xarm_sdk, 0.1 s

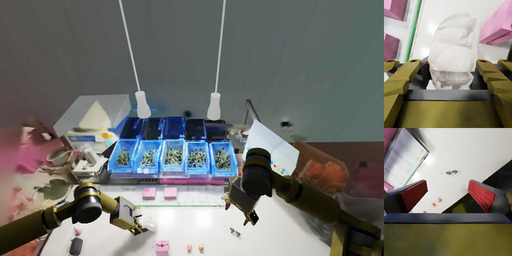R 373 -170 178, 0 1 -100, -70 -71 -1, 76. L 387 216 51, 8 -35 -93, -97 -25 1, 38. Base. Camera 59 2 905, 75 0 -66, 0 -100 0
right.set_servo_cartesian([373.2, -170.4, 177.5, -179.5, 0.2, -44.4])
right.set_gripper_position(774)
left.set_servo_cartesian([387.0, 215.8, 51.4, 179.3, -21.3, -75.2])
left.set_gripper_position(389)
base.move(0.0, 0.0, 0.0)

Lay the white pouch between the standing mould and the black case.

right.set_servo_cartesian([372.2, -173.3, 145.0, -179.5, 0.6, -38.1])
right.set_gripper_position(782)
left.set_servo_cartesian([379.1, 265.6, 44.2, 179.5, -8.8, -75.4])
left.set_gripper_position(316)
